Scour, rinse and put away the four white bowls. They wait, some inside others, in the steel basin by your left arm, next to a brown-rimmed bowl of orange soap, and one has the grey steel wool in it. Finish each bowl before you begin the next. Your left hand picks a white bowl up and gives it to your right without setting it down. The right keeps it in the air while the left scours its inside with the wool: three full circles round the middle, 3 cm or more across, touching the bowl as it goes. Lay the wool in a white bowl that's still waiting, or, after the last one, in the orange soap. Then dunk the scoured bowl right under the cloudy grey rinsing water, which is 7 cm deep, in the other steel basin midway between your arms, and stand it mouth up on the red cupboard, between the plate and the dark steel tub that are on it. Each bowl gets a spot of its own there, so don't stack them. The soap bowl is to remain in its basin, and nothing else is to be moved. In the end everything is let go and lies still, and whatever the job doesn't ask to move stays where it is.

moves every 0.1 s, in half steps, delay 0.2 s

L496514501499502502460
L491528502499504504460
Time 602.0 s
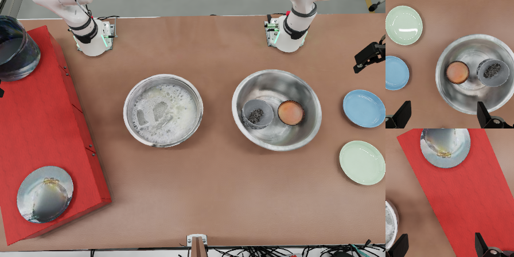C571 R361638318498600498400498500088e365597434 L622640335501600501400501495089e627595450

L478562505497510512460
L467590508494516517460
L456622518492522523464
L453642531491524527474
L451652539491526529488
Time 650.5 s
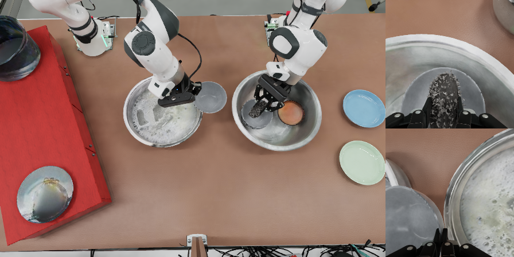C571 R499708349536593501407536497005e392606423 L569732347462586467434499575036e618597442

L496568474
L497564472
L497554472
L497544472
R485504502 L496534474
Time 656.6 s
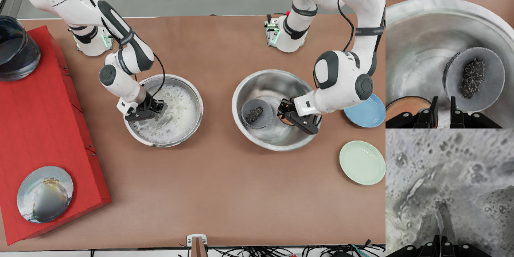C571 R459749353532595502405532497005e387607418 L591725337472595516417467545020e618601430

R516338477492504562495
R516336469491504568495
R516344463490504570495
R516352455488504569495
R517362449488506571495
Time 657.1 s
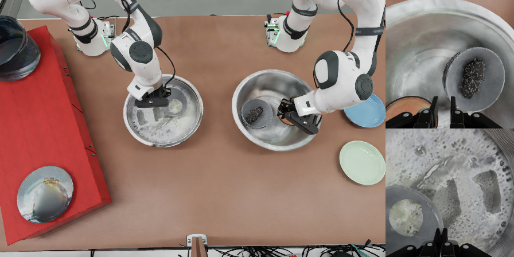C571 R460727358493600504400493494005e390604428 L591725337472595516417467545020e618601430

R511376443488506563495
R505386439488506555495
R476402432488508530495
R446410430488508507495
R403420427489508479495
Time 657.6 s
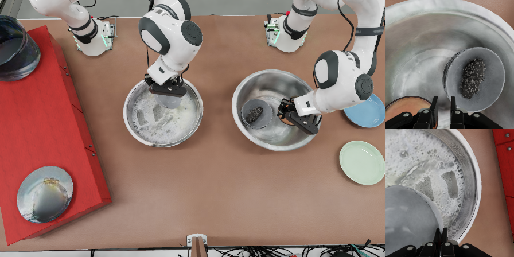C571 R461705358455589502411455492005e398608426 L591725337472595516417467545020e618601430

R365422430490506458495
R340424442493504438495
R320426459493504430495
R317430473494504428495
R325436481492504428495
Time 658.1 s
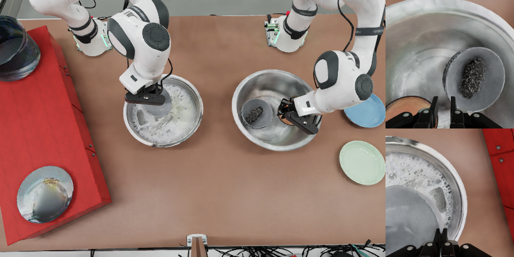C571 R446697345473596503404473495005e388603430 L591725337472595516417467545020e618601430

R338444481493504430495
R345448474493504432495
R349454467492504442495
R350458459492504452495
R349466454492504469495
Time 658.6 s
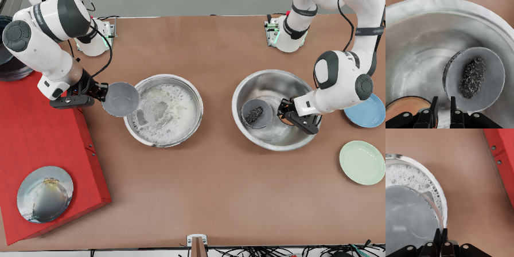C571 R413690340518598505402518497005e367595448 L591725337472595516417467545020e618601430

R349470452493502480495
R349474452495502488495
R348478448498502493495
R344480439
R341482430
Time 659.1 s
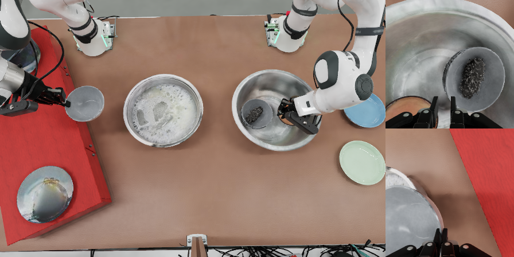C571 R383690335535594502406535498005e361595449 L591725337472595516417467546020e618601430

R345490427
R351498428
R372512436
R389522442
R417534454
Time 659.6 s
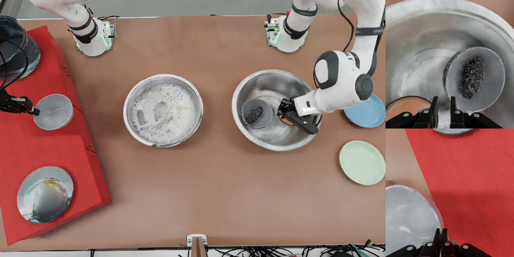C571 R355693328536593501407536498005e360597439 L591725337472595516417467546020e618601430

R438542461
R459544467
R471542470
R478534472
R482526475
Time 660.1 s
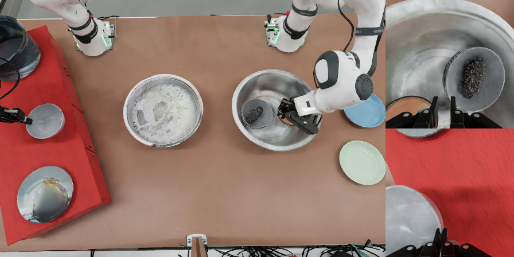C571 R343705324537593503407537499005e360600427 L591725337472594516417467546020e618601430

R485516479494500500495
R486508482494500500495
R488500484494502500495
R488502484
R488504484
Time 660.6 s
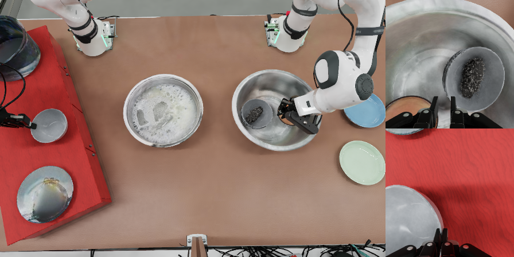C571 R342713323536593503407536498005e361602422 L591725337471594516417467546020e618601430

R488504484
R488504484
R488504484
R488504484
R488504484
R488504484
R488504484
R488504484
R488504484
R488504484496502501517
R488504484496502501517
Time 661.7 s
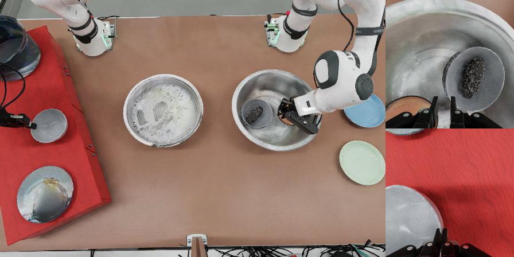C571 R342713323537593503407537498005e361602422 L591725337471594516417467546020e618601430

R488504484496502501517
R488500484496500501506
R489496487
R492492492
R494490492
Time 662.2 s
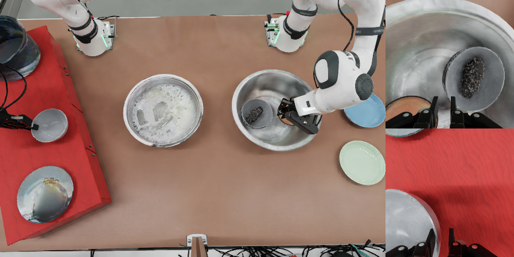C571 R342715322536593502407536498022e361603421 L591725337471594516417467546020e618601430

R498490493
R498492493
R499494498
hold
R499498502
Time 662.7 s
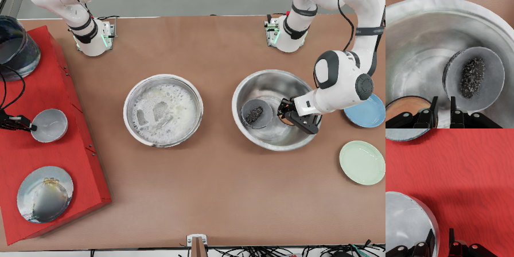C571 R341714321536593500407536498023e361603421 L591725337471594516417467546020e618601430

R499496504
R495484503
R491474502
R489448503 L496506499
R484424504 L494512498
